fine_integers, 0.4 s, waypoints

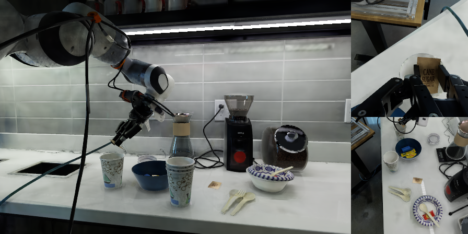R 442 326 165, -72 -13 -69, -17 99 -1, 31. Camera 250 -418 325, 51 85 -9, 86 -52 -1
44189,32573,16469,1965,-23212,927,3062

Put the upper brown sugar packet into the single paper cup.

42114,32052,13983,2073,-23499,817,12
